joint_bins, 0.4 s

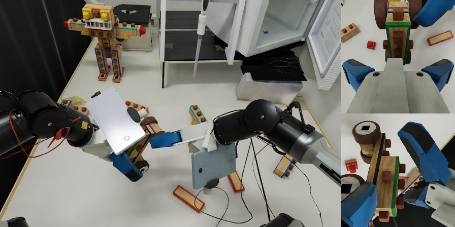R joints 27 62 -47 38 51 -58, 223 -28 181, 26 63 -73, -51 74 45, 47. L joints -47 69 -58 1 57 149, 213 67 152, 35 -43 -83, -84 -53 -8, 29. Camera -136 -16 705, 66 -5 -75, -3 -100 5

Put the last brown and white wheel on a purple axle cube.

128 128 128 128 128 129 6 128 128 128 128 128 126 0
